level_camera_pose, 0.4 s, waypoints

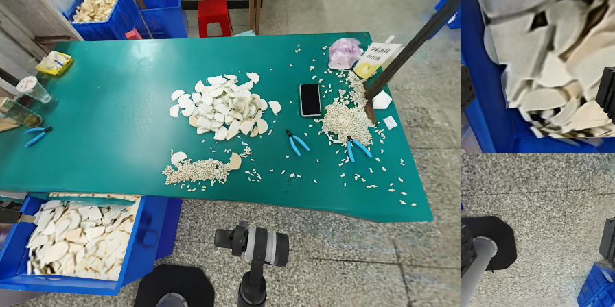R -15 682 -21, 1 100 -3, 100 -1 -9, 80. L -872 681 55, -1 100 -3, 100 0 -10, 80. Camera 686, -8 91 40, 100 8 0
R496671245501600497600499491080 L282670264499600497600500490080

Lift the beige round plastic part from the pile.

R496664252503600507599498490080
